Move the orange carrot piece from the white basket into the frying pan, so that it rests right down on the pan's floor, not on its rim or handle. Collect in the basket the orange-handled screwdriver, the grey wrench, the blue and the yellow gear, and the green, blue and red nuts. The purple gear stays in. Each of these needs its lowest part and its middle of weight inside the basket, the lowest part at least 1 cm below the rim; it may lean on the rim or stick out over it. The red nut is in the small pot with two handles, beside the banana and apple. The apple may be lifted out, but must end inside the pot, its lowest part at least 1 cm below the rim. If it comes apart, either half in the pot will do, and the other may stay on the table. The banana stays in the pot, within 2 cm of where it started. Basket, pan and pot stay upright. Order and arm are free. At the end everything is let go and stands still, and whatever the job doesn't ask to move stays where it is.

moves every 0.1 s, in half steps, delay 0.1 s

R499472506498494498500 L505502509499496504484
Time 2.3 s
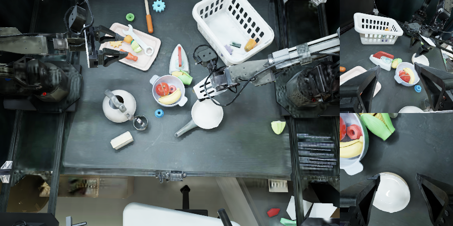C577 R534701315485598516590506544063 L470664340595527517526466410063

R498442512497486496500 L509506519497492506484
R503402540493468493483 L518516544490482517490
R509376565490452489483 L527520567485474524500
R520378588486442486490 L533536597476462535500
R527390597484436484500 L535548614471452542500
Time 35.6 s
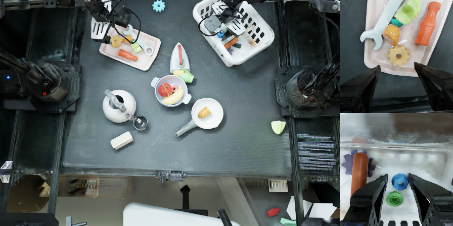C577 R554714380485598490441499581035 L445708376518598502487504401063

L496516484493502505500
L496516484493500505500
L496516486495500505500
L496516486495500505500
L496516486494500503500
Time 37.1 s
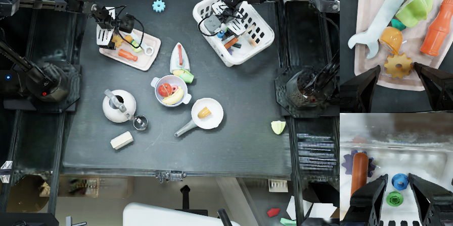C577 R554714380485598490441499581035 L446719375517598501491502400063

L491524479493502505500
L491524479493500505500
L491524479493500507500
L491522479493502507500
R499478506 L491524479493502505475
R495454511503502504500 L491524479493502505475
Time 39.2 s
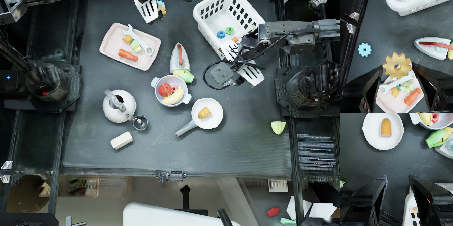C577 R551680318484598489441499581035 L496680381542587525538508408052

R490546473 L678506501506474471490
R493528491 L673526499504486483490
R494516499 L669540500503496492490
R496506501 L659564499
R496504501 L649578500
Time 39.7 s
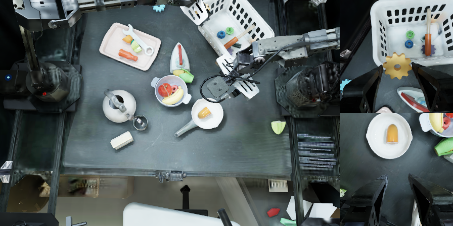C577 R550686313484598489441499581035 L533682382552578535553503415052

R498504500 L627596499
R498504500 L607604502
R496504501 L575598504
R496504501 L550590510
R498504500 L530566510
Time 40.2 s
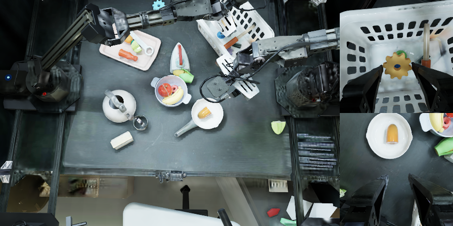C577 R550687313484598489441499581035 L557702385551578535553503415052

R498504500 L517552510500500500490
R498504500 L507528507
R496502501 L503512506
R496502501 L501502506502500500514
L501502504500500500511
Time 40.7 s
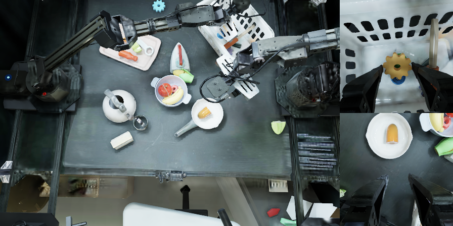C577 R550687313484598489441499581035 L560710386551579535553503415053

L500502502500500500508
hold
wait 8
L497480492
L494458483
L480430474
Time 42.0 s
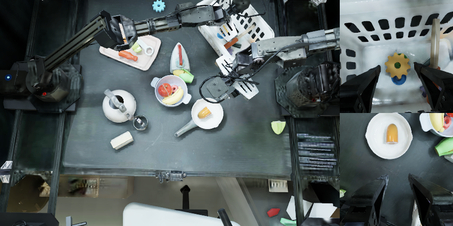C577 R549687313484598490441499581035 L559711386551579535553503415062

L472398471
L442376486500504500500
L416370503499508506500
L385390527497514521500
L364414552494518531500
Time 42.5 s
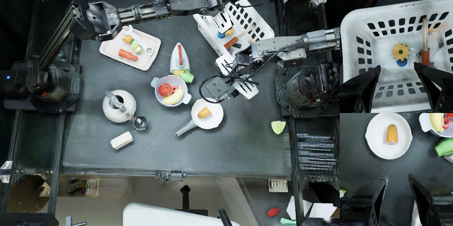C577 R549687313484598490441499581035 L548692384548581533550506413062

L352446568489524540500
L350466570487530542500
L354494570485534540500
L358510567485534536500
L365542564484534532500
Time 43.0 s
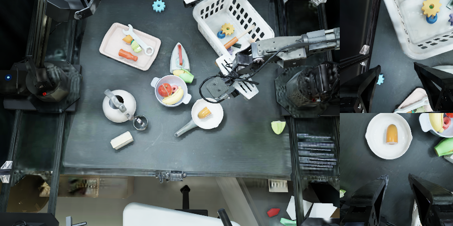C577 R549687313484598490441499581035 L517685401527594520525513404062

L369566560482532533500
L392578551482526529500
L413588542482520529500
L442600518483512524500
L464596503486506518500
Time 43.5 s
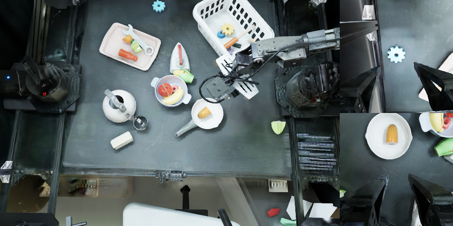C577 R549687313484598490441499581035 L492699416507600506503506400062

L485574492491502509500
L494558487495502505500
L497534490
L496522488
L496516488
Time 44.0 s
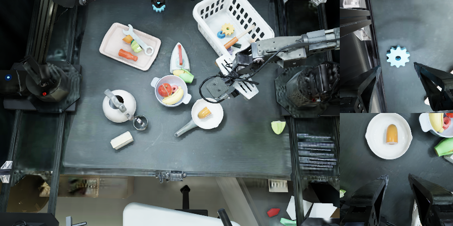C577 R549687313484598490441499581035 L489710417502600503501503400062

L496514488
L496512488
L496512488
L497512490
L497512490
L497512490
L497510490
L497510490
L497510490
L499506492
L501504494
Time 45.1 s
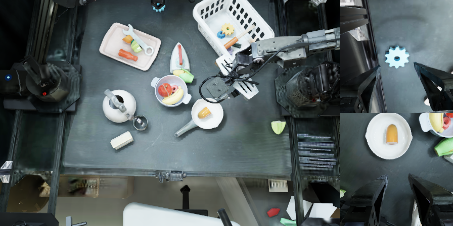C577 R549687313484598490441499581035 L489711416501600502501502400062

L501502496
L501500496
L501500496
L501500496
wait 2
L500524498498500502500
L500546498
L500556498
L502552498
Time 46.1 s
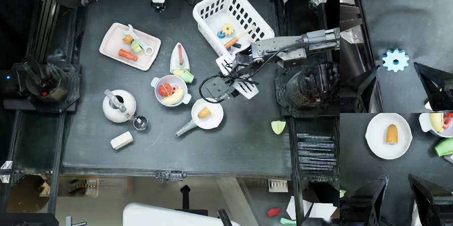C577 R549687313484598490441499581035 L488716415500600501501501400062

L502532500
L502520500
L500518498
L500518498
L500518498
L500518498
L500518498
L500518498
L500518498
L500518498
L500518498498500502476
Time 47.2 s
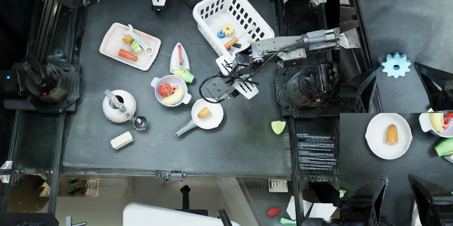C577 R549687313484598490441499581035 L489719416501600501501501400062

L500518498498500502476
L498520498498500502486
L498520500500500502488
L498520500500500502488
L498520500500500502488
L504492497502500500490
L509466495504502497490
L511442489
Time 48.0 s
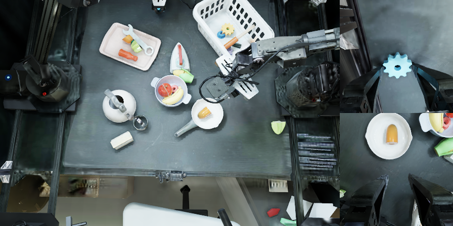C577 R549687313484598490441499581035 L489719415501600501501501400051

L510420485
L533384475507496489490
L556360468510490485490
L591348454516476470490
L615350442521466459490
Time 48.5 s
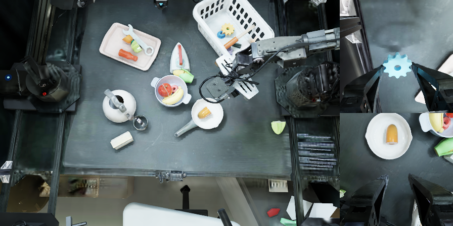C577 R549687313484598490441499581035 L494703410504600503505502400051

L632372430522458451490
L641392425521454445490
L651426423519456443490
L657452425514460442490
L654490429512468452490
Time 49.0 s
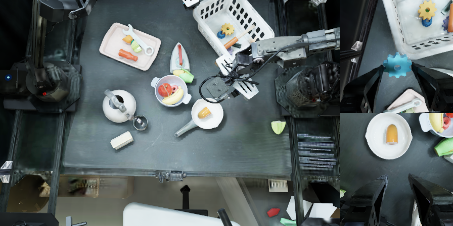C577 R549687313484598490441499581035 L523684393535591521541506409051

L651524436507476461490
L631562454505488477490
L615578471504496487490
L584580493505498493490
L559572506
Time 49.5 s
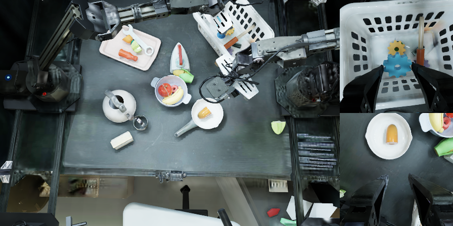C577 R549687313484598490441499581035 L552696381549582529553499415051

L537548517
L525532521501498496490
L517506520
L510494515
L506482515503498496514
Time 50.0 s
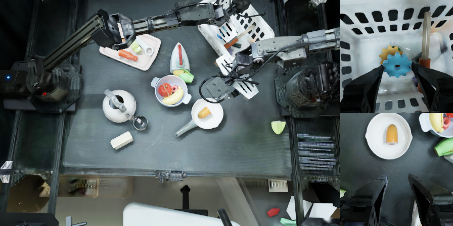C577 R549687313484598490441499581035 L558709381548583529553499415051

L504482514503498496512
L504484514503498496509
L504482514
L504482512
L504484512
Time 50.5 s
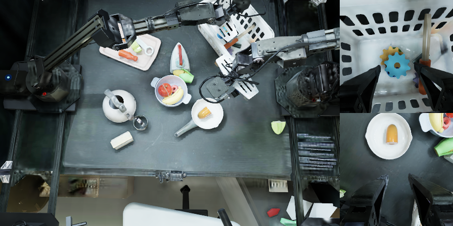C577 R549687313484598490441499581035 L558708382549582529553499415062

L504484512
L504484512
L504484512
L504484512
L503484510
L501486510
L501490506
L503490504
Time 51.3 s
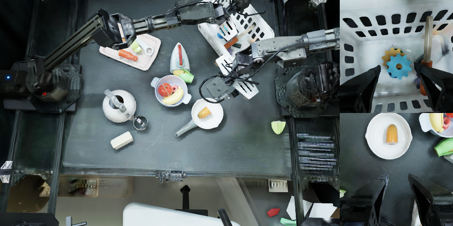C577 R549687313484598490441499581035 L558708383549582530553499415062

L502490502
L502492502
L502492502
L500492502
L500492502
L500494502
L500496500
L500496500
L500496500
L500496500
L500496500
L500496500
L500496500
L500496500
L500496500
L500494500
L500494500
L495476493
L488456483
L476428473
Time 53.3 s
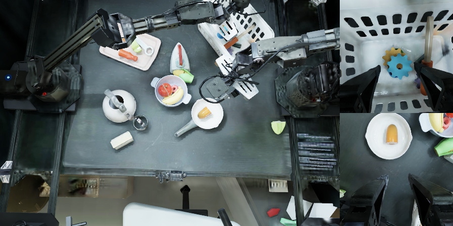C577 R549687313484598490441499581035 L557707383549582531554499416062

L465414464
L449408450
L434408440
L418412428500506502500
L405418424501508506500
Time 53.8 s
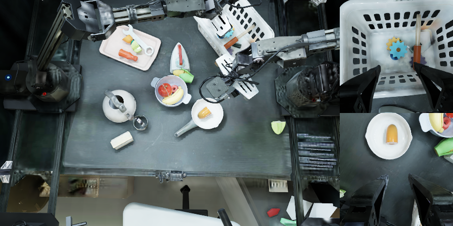C577 R549687313484598490441499581036 L546690376549581531555499416062

L392428413502518518500
L383438407502526530500
L380450399501538540500
L377460395500544546500
L375468392499550551500
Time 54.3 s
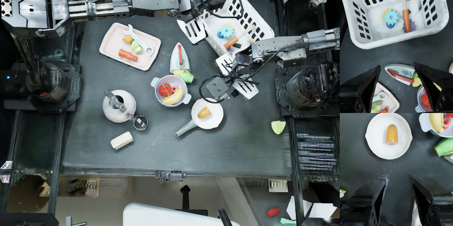C577 R549687313484598490441499581036 L521674359538589525539509408062

L374474390495552551500
L374482386490552550500
L376486383488552548500
L377496381487550542500
L379504379487546538500
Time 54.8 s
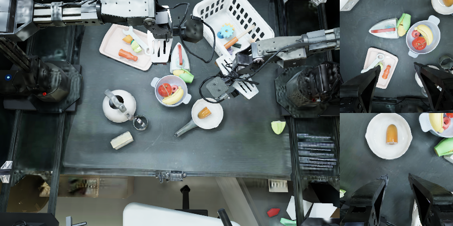C577 R549687313484598490441499581036 L494666336513598512497512401062

L387520382490536530500
L396532385491526521500
R491470509500506500500 L415548406494514513500
R483440520501512504500 L434560426497506508500
R451434553500524502500 L460566455499502506500
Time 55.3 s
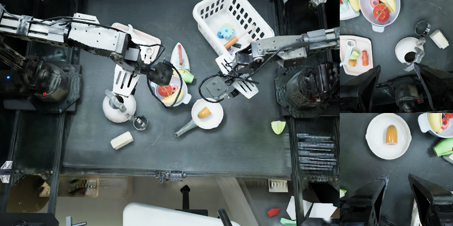C577 R549685313484598490442499582036 L472670314501600504476504403062

R424440581502534500500 L476564475501502506500
R401464604502548498500 L487546490501502506500
R390482611502554500500 L491530493501502506500
R382500613500558502519 L493518495501502506500
R380512611500562502519 L495516495501502506500
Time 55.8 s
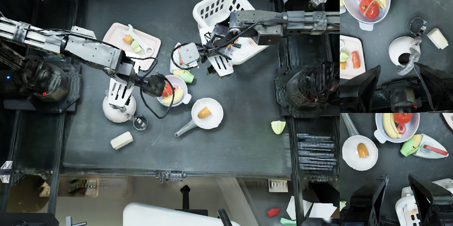C577 R529676330481598496470498595040 L468677310500600504475504403062

R379526605501562504511 L495514495501502506500
R379532605501562506500 L495514495501502506500
R378542601501558508500 L495514495501502506500
R380548599501554508500 L495514495501502506500
R391552587503544508500 L495514495501502506500
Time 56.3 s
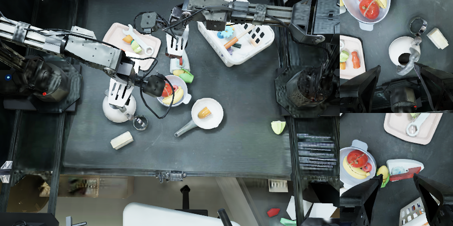C577 R502685350479598504516499599054 L468677310500600504475504403062

R401556578503536508500 L495514495501500506500
R425556558503524508500 L497514496
R446552546503514506500 L497510496
R468536532503506506500 L498508498
R481522523501504506500 L500506498
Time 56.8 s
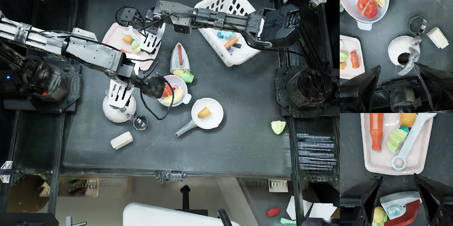C577 R484702360478597509535499594054 L468678310499600504475504403062

R488500520501504506500 L500506498
R494488517 L500506498
R496482515 L500506498
R498480514 L500506498
R498478514 L500506498
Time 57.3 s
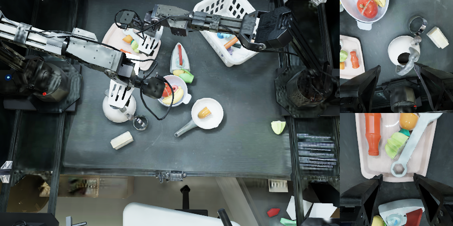C577 R482706361478597509535499594054 L468678310499600504475504403062

R498478514 L500506498
R498478514 L500506498
R498478514 L500506498
R498478514 L500506498
R498478514 L500506498
R498480514 L500506498
R498480514 L500506498
R498480514 L500506498
R498480514 L500506498
R498480514 L500506498
R500480512 L500506498
R499482508 L500506498
R499484504 L500506498
R498482502 L500506498
R498482502 L500506498
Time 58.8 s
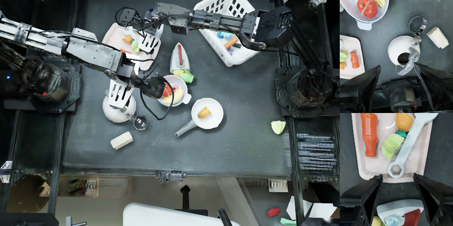C577 R483706363478597509536500593054 L468678310499600504475504403062

R498484502 L500506498
R498484502 L500506498
R498484502 L500506498
R498484502 L500506498
R498484502 L500506498
R499500492500496498500 L500506498
R500518482499492492500 L500506498
R500542482499492492500 L500506498
R498566484497494492500 L500506498
R496572488497494494500 L500506498
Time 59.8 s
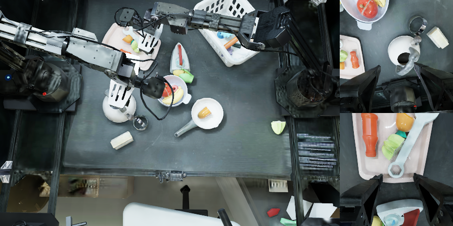C577 R482707363478597509535499594054 L468678310499600504475504403062

R497572490499496494500 L500506498
R499550490 L500506498
R501534490 L500506498
R502524488 L500506498
R502522488497496494500 L500506498
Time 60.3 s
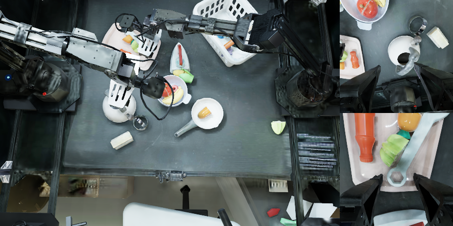C577 R481713363479597509535499594054 L468678310499600504475504403062

R502522488497496494500 L500506498
R502522488 L500506498
R503520490 L500506498
R503520490 L500506498
R503520490 L500506498
R503520490 L500506498
R503520490 L500506498
R503520490 L500506498
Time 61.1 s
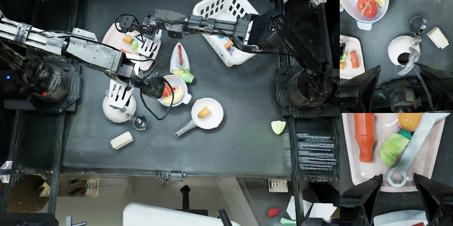C577 R482714363480598508534499594054 L468678310499600504475504403062

R501514490 L500506498
R499508490 L500506498
R499504494 L500506498
L500506498
L500506498
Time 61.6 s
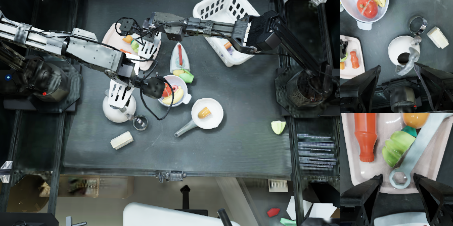C577 R482716362481598507533499594054 L468678310499600504475504403062

L500506498
L500506498
L500506498
L500506498
L500506498
L500506498
L500506498
L500506498
R507504507500502500493 L500506498
R512510515500504498493 L500506498
R512512515500502498472 L500506498
R512510515500502498475 L500506498
R514510514502502498486 L500506498
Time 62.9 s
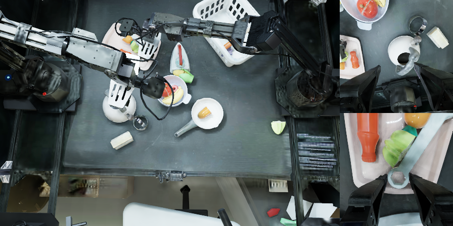C577 R481716361481598507533500594038 L468678310499600504475504403062

R514510514502502498488 L500506498
R514510516501504496488 L500506498
R514512516501504496488 L500506498
R513496519 L500506498
R511480521502502498490 L500506498
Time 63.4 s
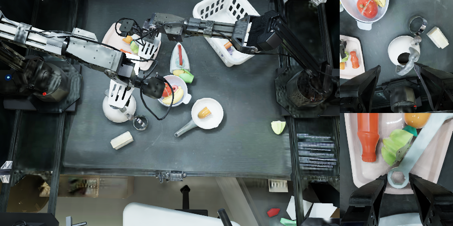C577 R482716361480598507533500594037 L468678310499600504475504403062

R513462524 L500506498
R509446525 L500506498
R526420527 L500506498
R540400527501504504490 L500506498
R578390526 L500506498
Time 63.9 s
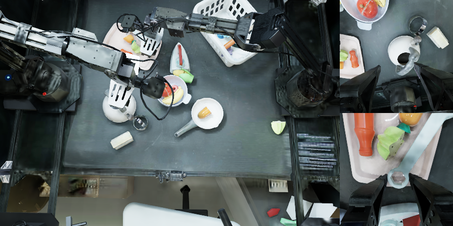C577 R485710363483598507533499594037 L468678310499600504475504403062

R608392524500502500490 L500506498
R628396523499502494490 L525504507
R638406520496500488490 L548504516
R647422517496500482490 L586508527501506510500
R651428512495498478490 L609514534502510516500
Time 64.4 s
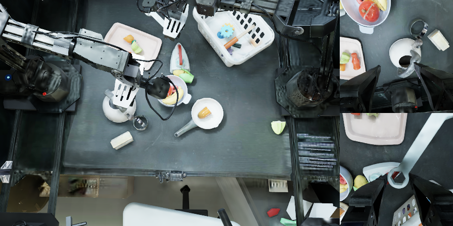C577 R509689367488599506532498595037 L473678310497600505474504404062

R655438510495498480490 L620532537503516524500
R659448509498496482490 L622548534504520530500
R663470511498498486490 L603564531504520528500
R663488509498498488490 L584574525503516522500
R644522505498498484490 L547572520502510514500
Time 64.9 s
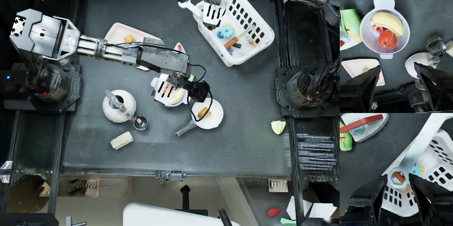C577 R541677369500600504527496596037 L496688316479597509460500408062

R621548502495498480490 L518570518501506510500
R591582498490498471490 L504550512
R570602497485500466490 L497534508
R546604496485500466490 L495516509
R529596492486500472490 L497506508
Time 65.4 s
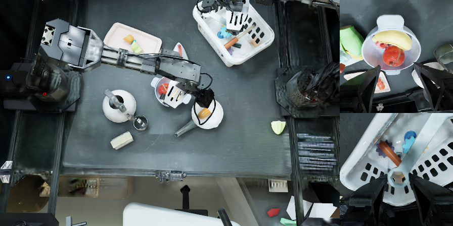C577 R562688369517599500524496597037 L499700318474596511456499410062

R517576494491500481490 L499500508
R511560494494500489490 L499498508
R509538495497500492490 L499498508
R511524492497502494490 L499498508
R511516492497502494514 L501498508
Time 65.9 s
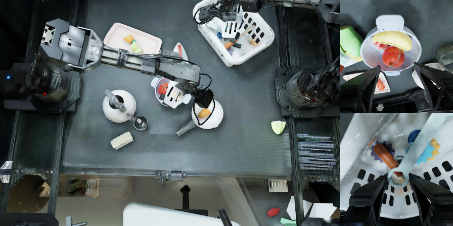C577 R563699369525597496523498597037 L499701318474596511456499410062

R509514493497502494513 L501498508
R509514493497502494509 L501498506
R509514493 L501498506
R509512493 L501498506
R509512493 L501498504
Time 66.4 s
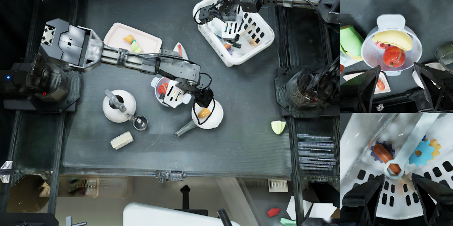C577 R563700369526597496523498597048 L499701319473596511456499410062

R509512493
R509514493
R509514493
R507510495
R505508495
R507510495
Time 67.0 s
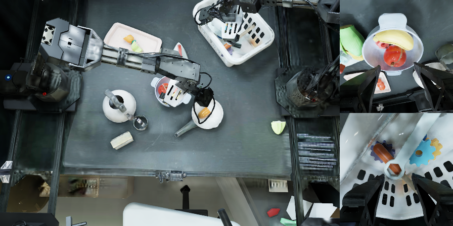C577 R564700369526596495524498597048 L499701319473596511457499410062

R507508495
R507508495
R507508495
R507508495
R507508495
R505508495
R504504497
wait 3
L497514504494504501500
L493528511490508503500
